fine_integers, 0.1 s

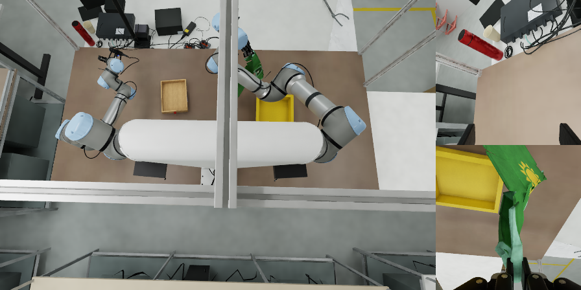R 584 -172 568, 8 -61 -79, 99 12 0, 11. L 705 793 275, 54 55 -64, -2 -75 -66, 87. Camera -196 13 1655, 21 0 -98, 1 -100 0
58404,-17174,56803,17098,19360,-5888,1143,70519,79279,27548,-23433,2807,-6818,8716

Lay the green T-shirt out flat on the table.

58404,-17178,56801,17094,19365,-5886,0,72196,66464,26125,-24452,4197,-8117,8719
